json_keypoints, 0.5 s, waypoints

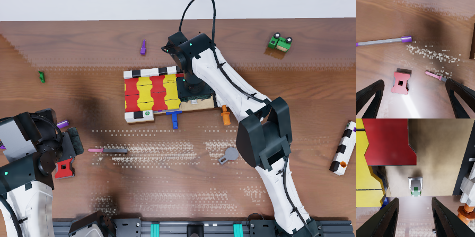R 396 -3 70, -2 -3 -100, 11 -99 3, 44. L 230 361 159, 48 23 -85, 32 -94 -7, 84. Camera 54 30 794, 35 2 -93, 0 -100 -2
{"right": {"points": [398.6, 0.4, 189.5, 392.3, 28.6, 68.8, 399.3, -34.7, 70.5]}, "left": {"points": [172.6, 333.9, 261.0, 247.0, 312.3, 155.6, 213.4, 410.4, 163.1]}}

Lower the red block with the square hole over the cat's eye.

{"right": {"points": [393.1, -30.0, 260.7, 405.0, 7.8, 143.0, 410.6, -56.2, 140.6]}, "left": {"points": [174.9, 365.4, 234.9, 220.4, 337.2, 115.4, 194.3, 437.7, 127.5]}}
